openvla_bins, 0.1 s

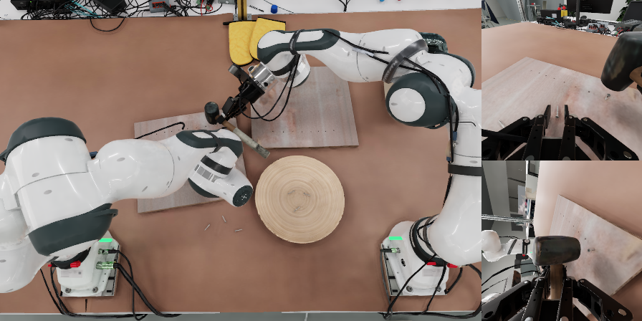R -65 -139 1043, -70 67 25, 33 0 94, 25. L -156 -46 1090, -46 -42 78, 81 -55 19, 28. Camera 1034, -3 -35 -93

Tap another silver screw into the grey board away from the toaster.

128 128 128 128 128 128 1 128 128 129 128 128 128 51
